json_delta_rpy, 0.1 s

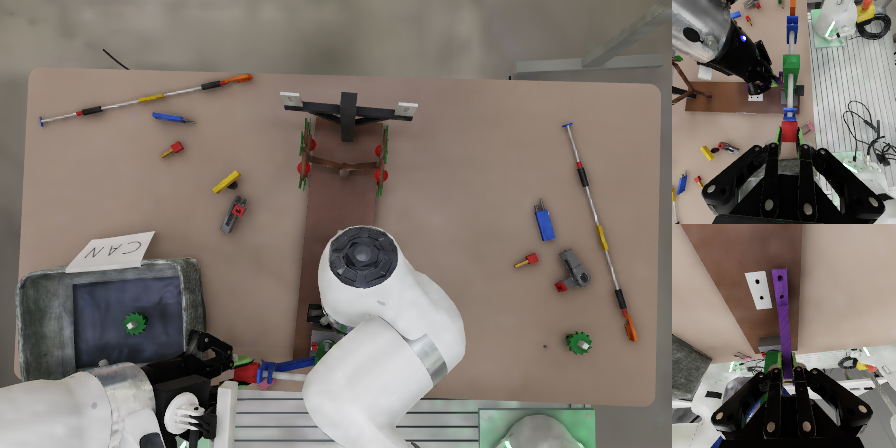R 299 -11 95, -39 4 -92, -10 -99 0, 16. L 265 142 220, -7 -50 -87, -99 12 1, 26. Camera 455 -8 852, 2 2 -100, -1 -100 -2

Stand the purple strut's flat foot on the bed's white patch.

{"right": {"position": {"x": -0.3, "y": 1.1, "z": -1.5}, "grip": 0.00}, "left": {"grip": 0.01}}
